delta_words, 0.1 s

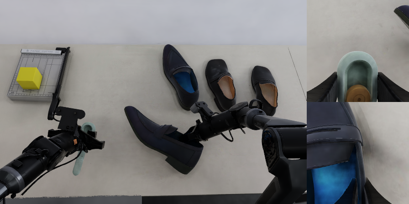R 134 803 283, -74 66 -12, 56 70 44, 6. L -182 726 269, 18 83 53, 97 -5 -24, 42. Camera 859, 3 88 47, 100 -4 0

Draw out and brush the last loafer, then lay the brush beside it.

R left 15 up 28 near 6 tipaway 4 cw 2 tipright 5 close 6 L down 20 away 20 tipnear 5 ccw 3 tipright 1 close 42
